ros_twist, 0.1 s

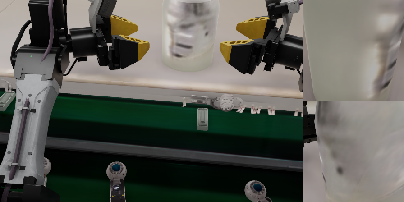R 360 -97 585, 36 93 4, 93 -36 0, 93. L 366 97 571, 40 -92 -2, -92 -40 5, 93. Camera -306 -16 896, 81 10 -58, 13 -99 0

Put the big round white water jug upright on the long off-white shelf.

right_twist: {linear: {x: -0.004, y: 0.005, z: 0.000}, angular: {x: -0.02, y: 0.02, z: 0.01}}
right_gripper: {position: 0.094}
left_twist: {linear: {x: -0.004, y: 0.002, z: 0.007}, angular: {x: -0.02, y: -0.03, z: -0.02}}
left_gripper: {position: 0.094}
